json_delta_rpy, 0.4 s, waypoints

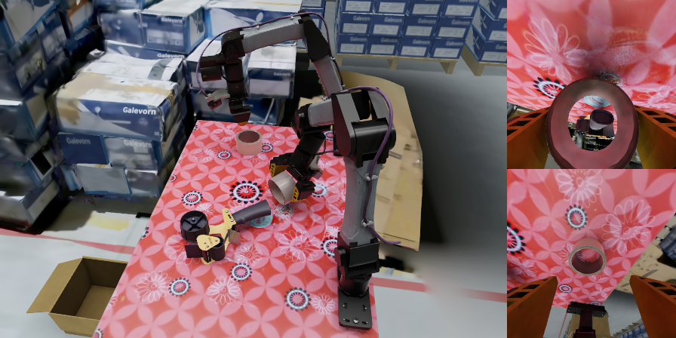R 360 -227 131, -8 -2 -100, 32 -95 -1, 93. L 181 41 67, 37 16 -92, -66 74 -13, 85. Camera 156 837 788, 11 -76 -64, -99 -14 0

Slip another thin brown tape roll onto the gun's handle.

{"right": {"position": {"x": -0.6, "y": 10.9, "z": -19.1}, "rotation": {"roll": -2.1, "pitch": 4.6, "yaw": 1.0}}, "left": {"position": {"x": 4.1, "y": 28.2, "z": -6.0}, "rotation": {"roll": 10.2, "pitch": -1.5, "yaw": -4.4}, "grip": 0.80}}
